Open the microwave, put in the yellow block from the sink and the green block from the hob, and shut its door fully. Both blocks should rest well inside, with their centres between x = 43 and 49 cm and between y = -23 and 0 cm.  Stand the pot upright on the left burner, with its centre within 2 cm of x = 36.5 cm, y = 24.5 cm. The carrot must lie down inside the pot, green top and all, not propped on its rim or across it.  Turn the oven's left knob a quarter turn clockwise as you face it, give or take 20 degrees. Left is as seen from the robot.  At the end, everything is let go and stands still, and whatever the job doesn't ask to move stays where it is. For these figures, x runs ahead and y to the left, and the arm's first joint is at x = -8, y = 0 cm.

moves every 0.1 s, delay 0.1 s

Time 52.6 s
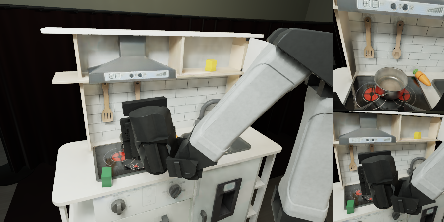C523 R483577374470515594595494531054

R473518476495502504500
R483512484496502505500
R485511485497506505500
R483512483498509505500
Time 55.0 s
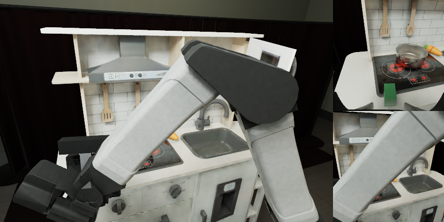C523 R461592354487522597599498514054

R502502500
R502502500
R502502500
R502502500
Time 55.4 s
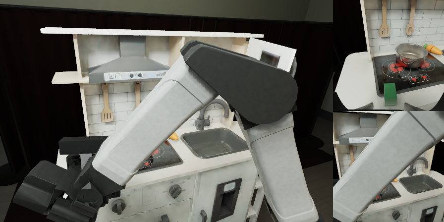C523 R461592354487522597599499514054

R502502500
R502509507500499499500
R502517513500497499500
R505521518500497495500
R510523521500497488500
R508520519499498488500
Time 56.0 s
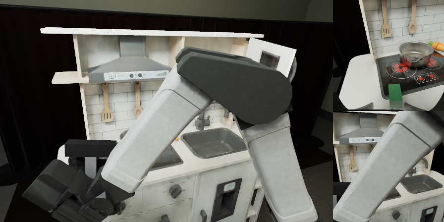C523 R459595357484519597599508515054

R506513512499498490500
R503510510499498493500
R501508510499498496500
R502509511498498496500
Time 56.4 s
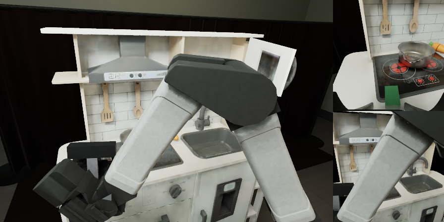C523 R460598361484520597599502516054

R504511511498498495500
R503510510498498496500
R503510510499499496500
R503509509499499496500
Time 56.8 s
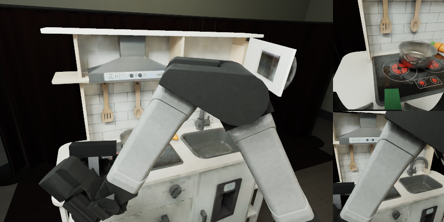C523 R459600363484520597599501516054

R503507506499499497500
R503504505499499497500
R502503503
R502503503
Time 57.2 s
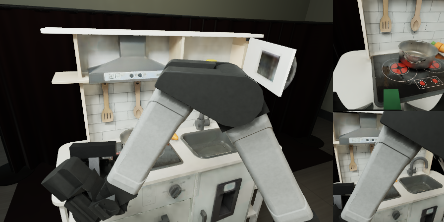C523 R460601364484521597599500516054

R502503504
R502503503
R502502502
hold
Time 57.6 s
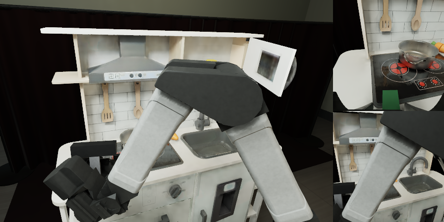C523 R460601365484521596599499516054

hold
hold
hold
R500500500500500501460
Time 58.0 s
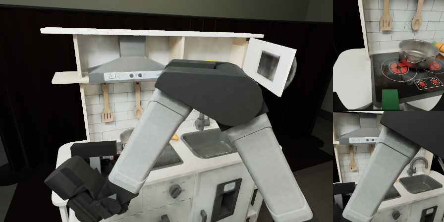C523 R460602365484522596599498517054

R500500500500500501460
R500500500500500500461
R500500500500500500477
R500500500500500500478
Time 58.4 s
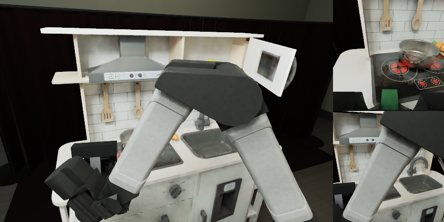C523 R460602365484522596599499517023

R500500500500500500478
R500492500
R500483500
R500473500
R498462500
R493452501500500505490
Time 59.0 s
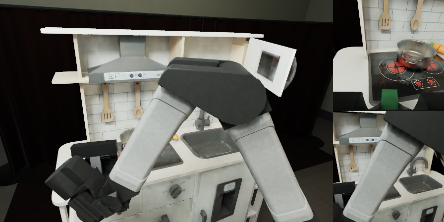C523 R462601365485523596598493517023

R489443502501500508490
R486450502501500511490
R486460502501500511490
R489471501501500508490
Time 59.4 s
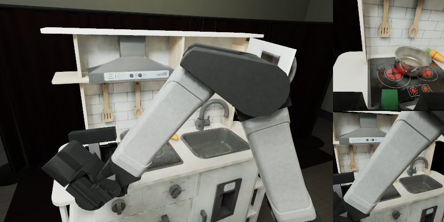C523 R463593365485524596598492517023

R491476501501500507490
R490476501501500508490
R490476501501500507490
R491477501501500507490
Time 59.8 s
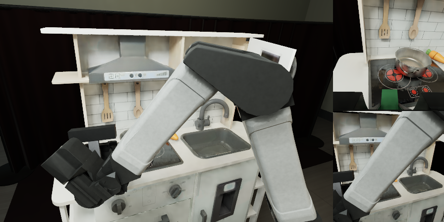C523 R462592365485524596598493517023

R494483501501500505490
R498492500
hold
hold
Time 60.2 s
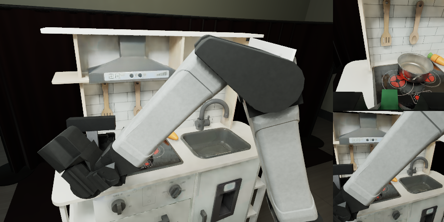C523 R460586365483522596598499517023

hold
R515489511502500500490
R531477522503499501490
R548470530504499497490
R554471532504499493490
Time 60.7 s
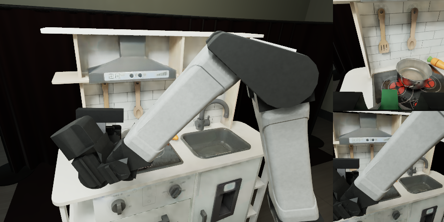C523 R463580370483518597598506517023

R551476528504498491490
R549479526504497490490
R548480526504497491490
R547479527504497491490
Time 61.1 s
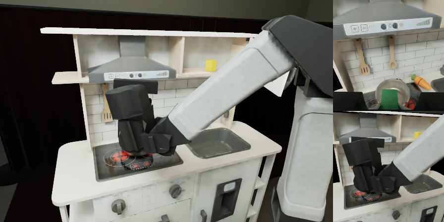C523 R480566382485511598599506514023

R546479527504497492490
R544479527504497493490
R542480526504496494490
R540481526504496494490
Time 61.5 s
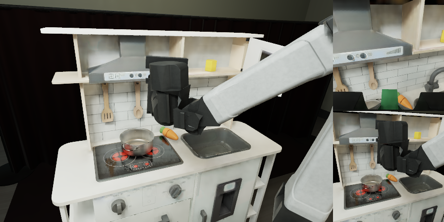C523 R497552394489505599599504511023

R538483526503495494490
R537484526502494494490
R534482528501491495490
R531476530501489496490
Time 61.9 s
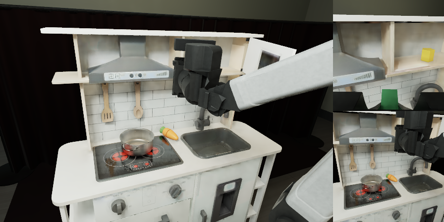C523 R514543404491500600600502509023

R526468533500484498490
R522464535499480499490
R512469534499479500490
R501478533499478500490
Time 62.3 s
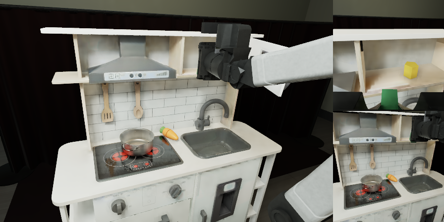C523 R530532417485501599599500515023

R491497527496481499490
R483515531493485498490
R479520535494490499490
R481519533495493499490
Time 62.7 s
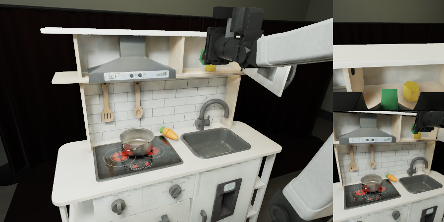C523 R530525427472501596596500528023

R486520529496496500490
R489517526498498500490
R490515525
R491518522497499500490
